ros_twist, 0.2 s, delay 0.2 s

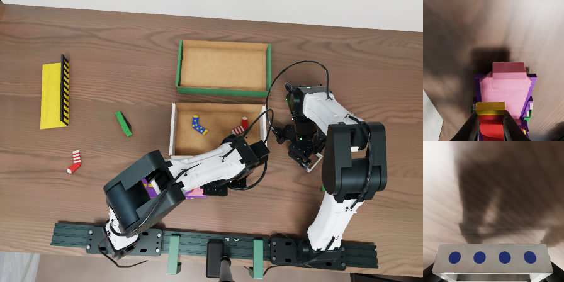R 267 -266 27, -35 -34 -87, 77 -63 -6, 63. L 174 44 52, -3 34 -94, -100 -5 1, 18. Camera 10 23 925, 31 1 -95, 6 -100 1

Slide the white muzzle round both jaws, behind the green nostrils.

right_twist: {linear: {x: 0.002, y: 0.002, z: -0.002}, angular: {x: 0.01, y: 0.00, z: 0.02}}
right_gripper: {position: 0.022}
left_twist: {linear: {x: -0.003, y: -0.002, z: -0.002}, angular: {x: 0.00, y: 0.00, z: 0.00}}
left_gripper: {position: 0.000}
